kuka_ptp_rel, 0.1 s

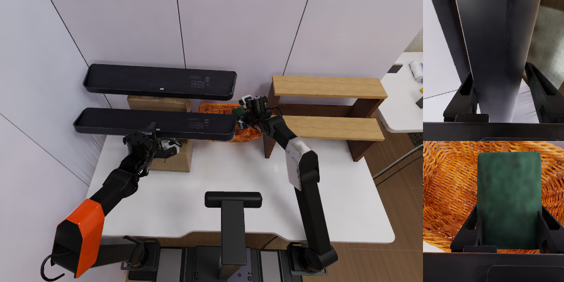R joints 26 134 -125 32 -1 0, 530 -78 110, 66 31 -68, 43 -90 0, 51. L joints -20 76 -55 -5 18 85, 360 259 244, 94 -2 -34, -34 2 -94, 53. Camera -111 40 901, 55 2 -84, 2 -100 -1

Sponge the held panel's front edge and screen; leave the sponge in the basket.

R: PTP_REL {A1 0.08, A2 1.71, A3 -1.49, A4 0.18, A5 -0.08, A6 0.06}
R: GRIP(10.1)
L: PTP_REL {A1 0.14, A2 0.36, A3 0.87, A4 -1.14, A5 -0.23, A6 -0.13}
L: GRIP(11.7)
